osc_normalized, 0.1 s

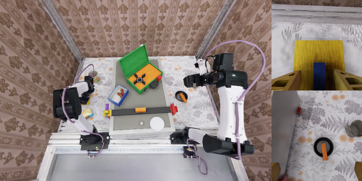R 271 -311 303, 56 12 -82, 22 -98 0, 92. L 283 453 36, -4 64 -77, 100 7 1, 39. Camera -108 3 845, 50 3 -87, 0 -100 -3

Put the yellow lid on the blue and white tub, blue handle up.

[0.000, 0.000, 0.000, 0.000, 0.000, 0.000, -0.99, -0.001, -0.002, 0.003, 0.000, 0.000, 0.000, 0.16]
